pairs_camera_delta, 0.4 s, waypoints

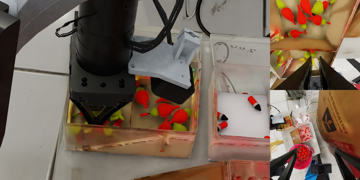R 229 67 458, 10 18 98, 95 27 -15, 98. L -43 22 791, -11 66 75, 4 75 -66, 20. Camera 703, 6 -58 -81

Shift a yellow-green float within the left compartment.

R: position x=+0 y=+0 z=+0 | L: position x=-2 y=+15 z=+22 rotation rx=+0.8 ry=+0.4 rz=+0.0 grip=-1
